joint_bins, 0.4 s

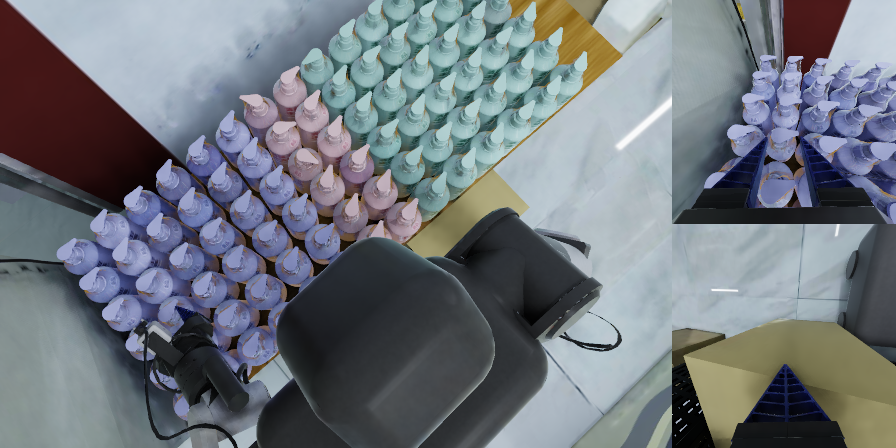R joints 14 -28 30 -45 4 18 127, -60 -444 -135, -8 -27 -96, -2 96 -27, 0. L joints 20 33 -22 -145 -16 64 46, 330 240 260, 80 7 -59, 9 -100 0, 50. Camera 119 -17 1230, 12 -12 -99, -69 -72 0

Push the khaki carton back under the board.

130 131 114 120 122 132 108 0 128 128 128 128 128 128 128 124
